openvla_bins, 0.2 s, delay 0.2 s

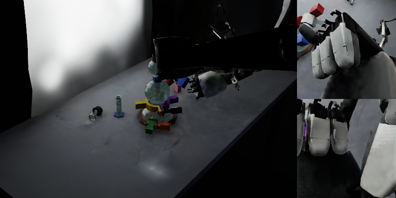R 188 -60 1443, -18 36 92, 87 -37 32, 30, tips 43 102 69, 46 45 74, 27 74 5, 40 74 -9, 51 73 -27. L 134 -114 1206, -84 50 21, 22 -5 98, 29, tips 36 -101 69, 35 -45 71, 12 -75 5, 24 -76 -10, 38 -77 -26. Camera 737, 0 -86 -51

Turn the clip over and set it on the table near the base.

108 127 137 133 124 139 95 128 128 128 128 128 128 128 128 128 128 128 128 128 128 128 128 128 128 128 128 128 93 128 128 128 128 128 128 128 128 128 128 128 128 128 128 128
